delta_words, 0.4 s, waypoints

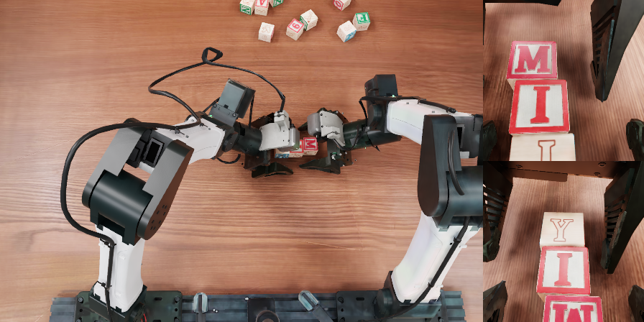R 133 856 301, -83 55 -1, -1 2 100, 81. L 95 862 287, 81 58 -8, -5 -6 -100, 81. Camera 877, 0 95 30, 100 0 0

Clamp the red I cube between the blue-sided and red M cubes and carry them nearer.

R right 27 up 6 away 7 cw 1 tipright 3 open 1 L left 22 up 10 away 24 tipaway 2 ccw 2 tipleft 2 open 1
